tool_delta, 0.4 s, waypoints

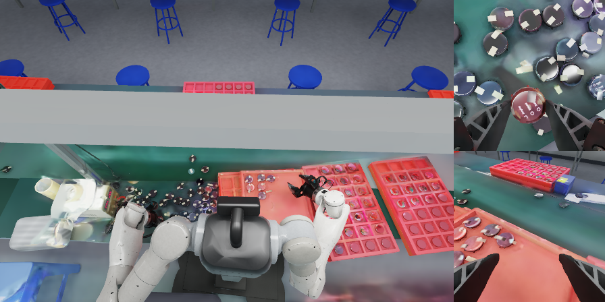R 336 1116 489, -44 56 70, 84 -1 54, 75. L -344 1212 317, 19 96 18, 88 -9 -46, 40. Camera 1283, 0 86 51, 100 0 0

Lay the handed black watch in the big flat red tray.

R534347564530508483493 L649579520486504501484
